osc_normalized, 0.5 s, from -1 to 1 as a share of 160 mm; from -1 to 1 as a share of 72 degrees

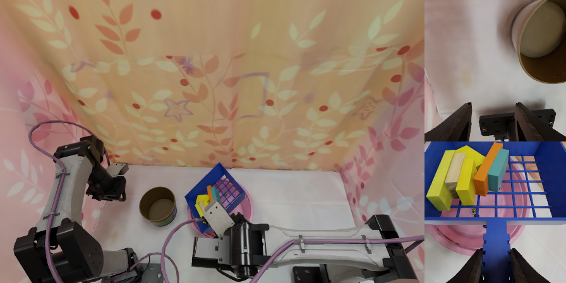R 118 -4 224, 65 7 -76, 57 -71 42, 20. L 203 368 190, -4 -7 -100, -7 -100 7, 35. Camera -83 23 859, 62 4 -79, 2 -100 -3

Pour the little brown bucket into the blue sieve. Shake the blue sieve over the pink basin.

[0.459, 0.133, 0.130, 0.013, 0.005, 0.332, 1.00, -0.112, 0.162, 0.128, -0.033, -0.086, 0.158, 0.20]
